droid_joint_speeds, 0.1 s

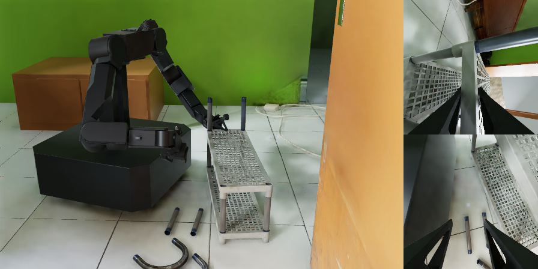R joints -11 37 29 -94 -21 67 39, 287 -153 252, 0 57 -82, 100 7 5, 59. L joints -2 -48 -42 81 117 -24 4, 366 288 242, 86 -43 -27, 13 -32 94, 32. Camera 946 -1666 972, -32 88 -34, 94 34 0

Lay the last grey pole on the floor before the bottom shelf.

[0.02, -0.13, 0.00, -0.10, -0.38, -0.14, 0.09, 0.38, -0.03, 0.04, 0.05, -0.01, -0.04, -0.02, 0.05, 0.74]
